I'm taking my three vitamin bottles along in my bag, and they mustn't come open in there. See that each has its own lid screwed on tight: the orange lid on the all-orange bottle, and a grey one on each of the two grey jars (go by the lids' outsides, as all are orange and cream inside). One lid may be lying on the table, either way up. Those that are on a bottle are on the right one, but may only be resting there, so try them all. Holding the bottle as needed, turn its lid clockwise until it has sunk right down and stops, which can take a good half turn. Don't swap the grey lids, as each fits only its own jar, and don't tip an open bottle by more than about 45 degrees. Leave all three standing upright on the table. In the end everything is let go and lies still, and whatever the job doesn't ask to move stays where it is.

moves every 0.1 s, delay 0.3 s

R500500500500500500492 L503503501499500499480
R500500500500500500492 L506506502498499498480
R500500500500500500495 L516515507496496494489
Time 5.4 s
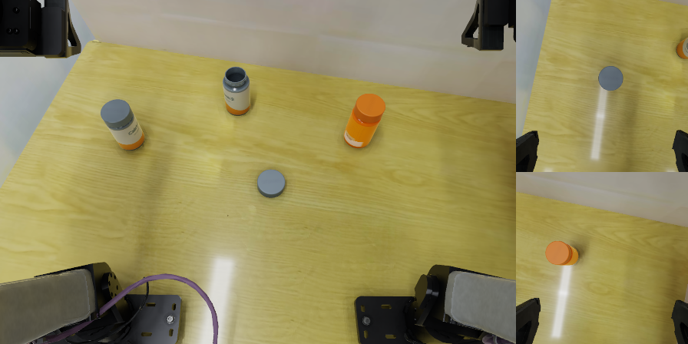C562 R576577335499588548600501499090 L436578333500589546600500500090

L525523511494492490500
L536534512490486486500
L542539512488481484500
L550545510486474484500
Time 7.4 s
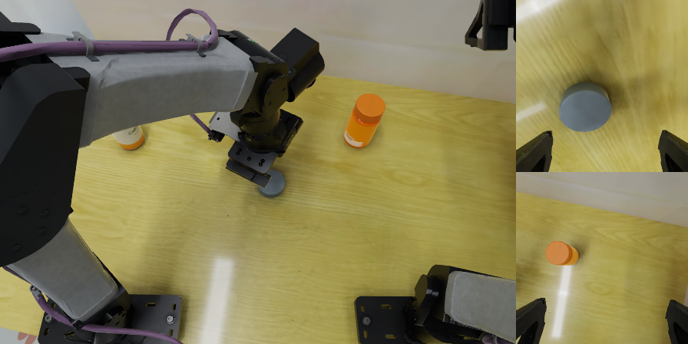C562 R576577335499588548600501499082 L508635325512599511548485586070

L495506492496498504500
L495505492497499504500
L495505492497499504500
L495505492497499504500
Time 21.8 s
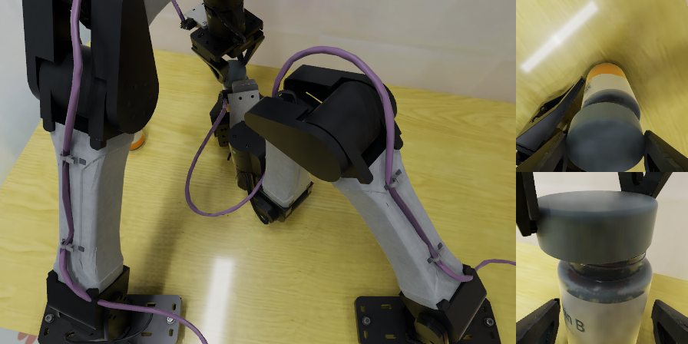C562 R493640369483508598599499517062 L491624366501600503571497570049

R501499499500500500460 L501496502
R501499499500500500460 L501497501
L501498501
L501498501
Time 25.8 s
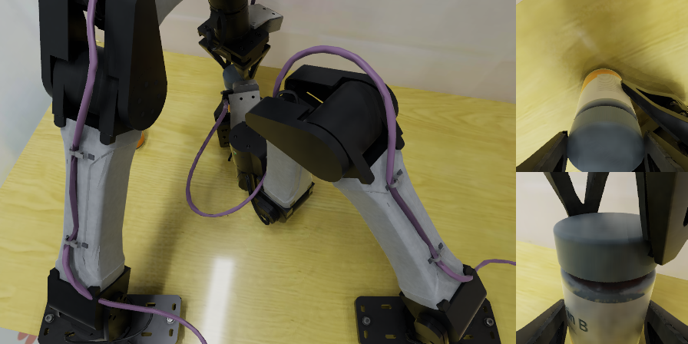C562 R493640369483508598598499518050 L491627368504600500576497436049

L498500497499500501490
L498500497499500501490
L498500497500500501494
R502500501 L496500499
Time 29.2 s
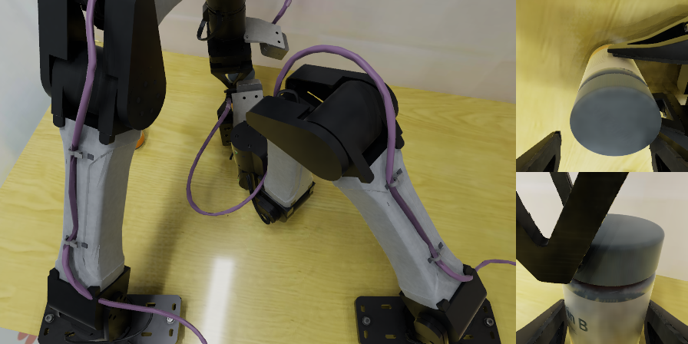C562 R496640370487508599599499514050 L488628369498600500512500401052

R491500498500495499490 L505500501501500497460
R491500498500495499490 L505501501500503498490
R491500497500495499490 L504502500500505498490
R491500498500495499490 L504503500499512498490
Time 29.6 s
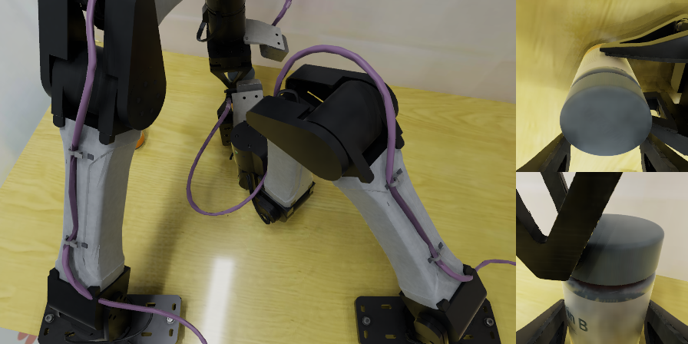C562 R496640370487508599599499514050 L488628368498600499512499401045

R491500498500495499490 L504504500499519498490
R491500498500495499490 L504504500499524498490
R491500497500495499490 L504504500499526498490
R491500498500495499490 L504504499499527498490
R491500498500495499490 L504504498498528499490
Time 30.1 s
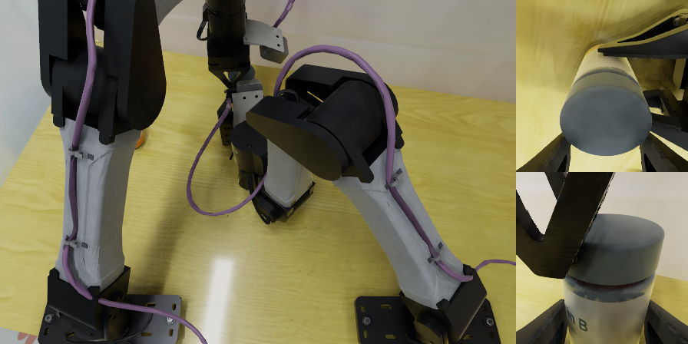C562 R496640370487508599599499513050 L488628369498600500501500400045

R491500498500495499490 L504504497498529499490
R491500498499495499490 L504504496498530499490
R491500498499495500490 L504504495497531499490
R492500498499495499490 L504504494497531499490
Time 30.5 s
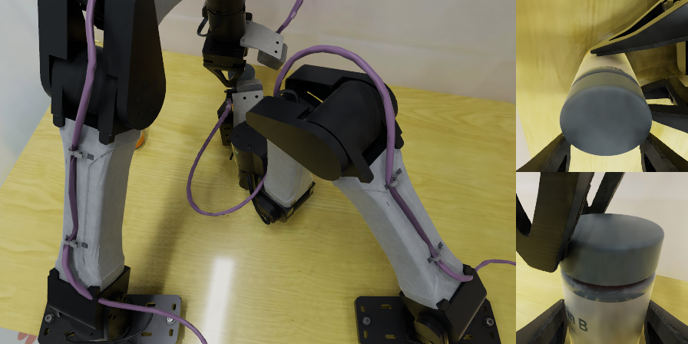C562 R496640370487508599599499513050 L489628370498600501480501402045

R491500498499495499490 L504504493496532499490
R491500498499495499490 L504504492496532499460
R491500498499495499490 L507505488494531498466
R491500498500495499490 L512506485493530497500
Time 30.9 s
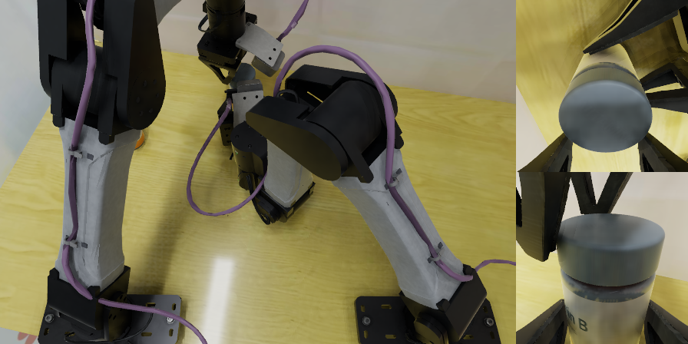C562 R496640370487508599599499513050 L487627372496600505457503410034

R491500498500495499490 L512506485493527497500
R491500498500495499490 L513506485493524497500
R491499498499495499490 L512506484492518497500
R491500498499495498490 L511506482492513497500
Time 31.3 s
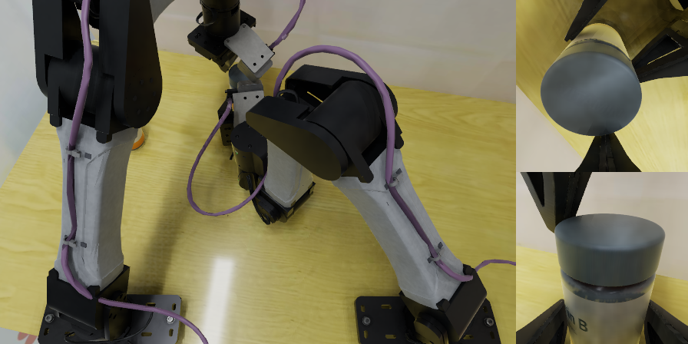C562 R496640370487508599599500513050 L486627373495600506438502422000

R491500498499495498490 L510506481491509498500
R491500498499495498490 L510507481491507498500
R491500498499495498490 L509507481491506498500
R491500498499495498490 L509507481491505498500
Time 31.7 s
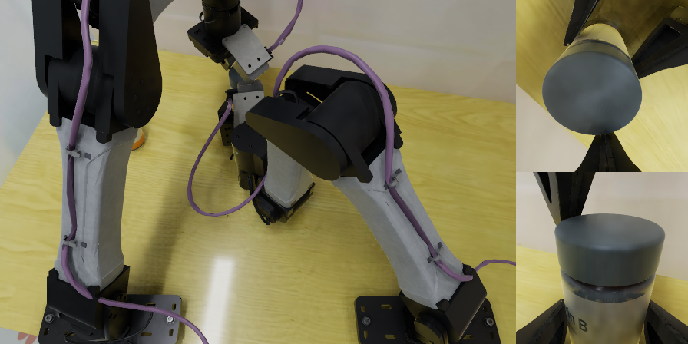C562 R496640370487507599599500513050 L487627374497600507428503430000

R491500498499495499490 L509507481491505498500
R492500499499496499490 L509507480491505498500
R493500499499496499490 L509507480491505498500
R493500499499496499490 L509507480491505498514
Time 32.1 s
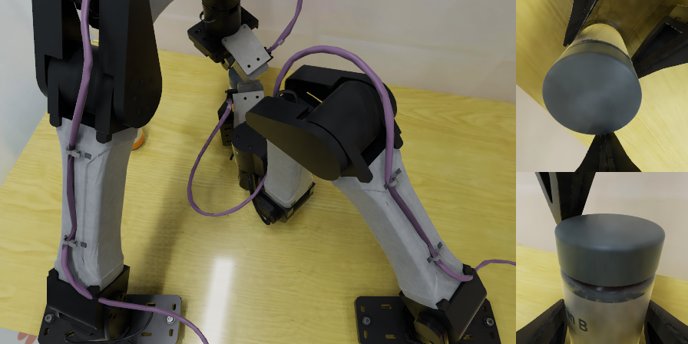C562 R496640370487507599599500513050 L487627374497600507428503431000

R494500499499496499490 L509507480491505498509
R494500499499496499490 L510507480491505498506
R494500499499497499490 L510507480491504498500
R495500499499497499490 L510507480491504498500
R495500499499497499490 L510507480491504498500
R496500500499497499490 L510507480491504498500
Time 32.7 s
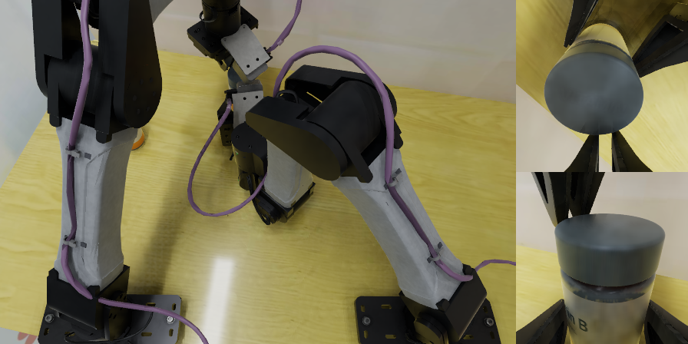C562 R495640369486507599599500514050 L487627375497600507427503432008

R495500499499497499490 L510507480491504498500
R495500499499497499490 L510503480492499497500
R495500499499497499490 L510499480493494496500
R495500500499497499490 L508496484494486495517
R495500499499497498490 L506493489495480494517
R496500499 L510486487497471492525
R498500499 L513480486499464491516
L517478483499454490519
